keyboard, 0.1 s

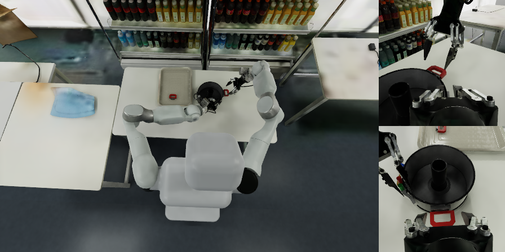R 260 1201 685, -53 85 0, -2 -1 100, 72. L 206 1199 600, 67 51 53, 62 -1 -78, 20. Camera 1303, -1 95 32, 100 1 0

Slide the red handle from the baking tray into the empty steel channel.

R> a9 r5 s6 e1 j1 L> a10 r5 w1 e1 j1
